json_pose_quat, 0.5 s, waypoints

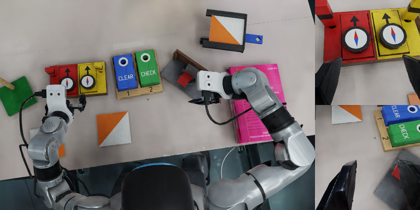R 286 -114 142, 11 75 -65, 99 -12 3, 47. L 332 233 72, 75 -10 -65, -10 -99 4, 73. Camera 81 0 921, 22 -2 -97, -10 -100 0
{"right": {"position": [0.286, -0.114, 0.142], "rotation": [0.267, -0.677, -0.607, -0.319], "gripper": 0.047}, "left": {"position": [0.332, 0.233, 0.072], "rotation": [0.038, 0.908, -0.037, 0.415], "gripper": 0.073}}

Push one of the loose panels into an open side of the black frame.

{"right": {"gripper": 0.048}, "left": {"position": [0.266, 0.332, 0.055], "rotation": [-0.005, 0.985, 0.038, 0.167], "gripper": 0.074}}
